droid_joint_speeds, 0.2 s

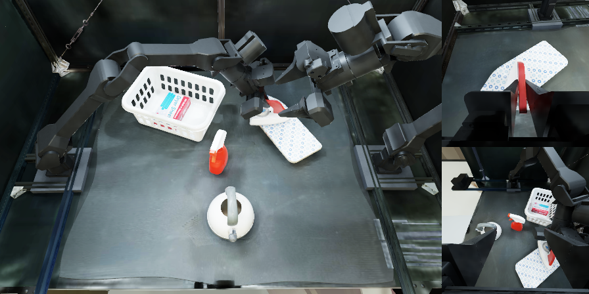R joints -1 69 73 -44 1 -1, 12 -123 302, 4 77 -64, 100 -3 2, 86. L joints 19 141 125 -36 17 21, 169 -129 102, -7 -66 -75, -99 11 0, 8. Camera -420 12 777, 54 0 -84, -1 -100 0

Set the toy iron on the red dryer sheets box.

[0.00, 0.00, 0.00, 0.00, 0.00, 0.00, 0.00, 0.02, -0.81, -0.70, -0.06, -0.25, -0.32, 1.00]
